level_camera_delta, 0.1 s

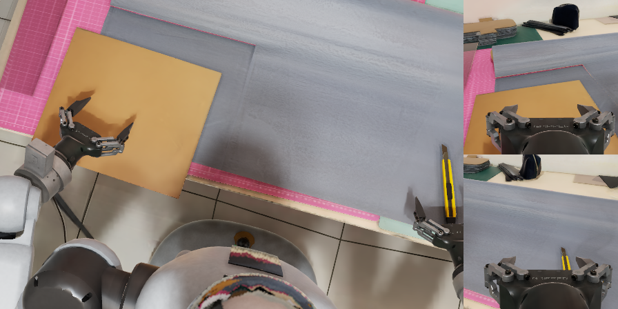R 416 1077 100, -2 59 81, 100 0 2, 102. L -242 1073 274, 42 57 71, 86 -1 -51, 102. Camera 1211, 0 99 17, 100 0 0

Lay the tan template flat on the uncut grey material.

L476505490496495488500
